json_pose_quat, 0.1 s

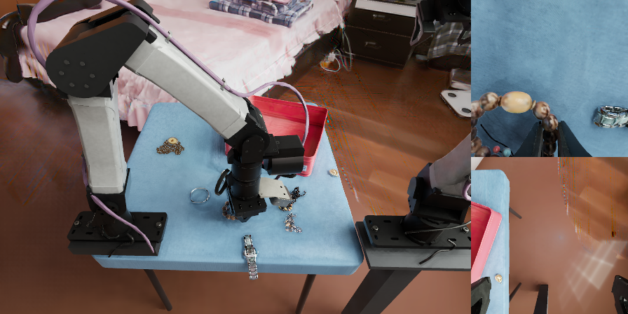R 280 -357 323, 47 0 -88, 0 -100 0, 90. L 46 46 28, -1 5 -100, -96 -26 -1, 10. Camera -322 33 562, 72 5 -69, 4 -100 -3
{"right": {"position": [0.280, -0.357, 0.323], "rotation": [0.002, -0.970, -0.001, -0.245], "gripper": 0.090}, "left": {"position": [0.046, 0.046, 0.028], "rotation": [0.019, -0.794, 0.607, 0.019], "gripper": 0.010}}

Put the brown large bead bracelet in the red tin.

{"left": {"position": [0.075, 0.028, 0.106], "rotation": [0.012, -0.794, 0.608, 0.014], "gripper": 0.000}}
